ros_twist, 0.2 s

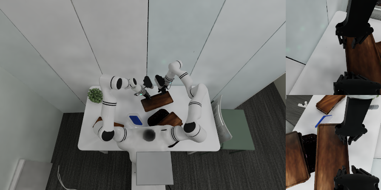R 389 -109 235, -9 24 -97, 93 36 0, 17. L 363 -21 215, 15 -40 -90, -94 -34 0, 6. Camera -186 23 1305, 46 1 -89, -1 -100 -2

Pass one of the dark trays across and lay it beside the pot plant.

right_twist: {linear: {x: 0.006, y: -0.080, z: 0.056}, angular: {x: 0.00, y: 0.00, z: -0.02}}
right_gripper: {position: 0.018}
left_twist: {linear: {x: 0.068, y: 0.003, z: -0.001}, angular: {x: 0.00, y: -0.02, z: 0.00}}
left_gripper: {position: 0.000}
